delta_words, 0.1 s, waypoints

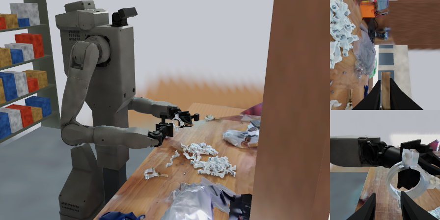R 26 713 1705, 34 0 94, 94 -1 -34, 31. L 145 716 1714, 39 0 -92, 0 -100 0, 12. Camera 883, 0 34 94, 100 0 0

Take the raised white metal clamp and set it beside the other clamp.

R down 2 tipaway 0 open 1 L right 1 up 2 away 1 tipright 1 close 12
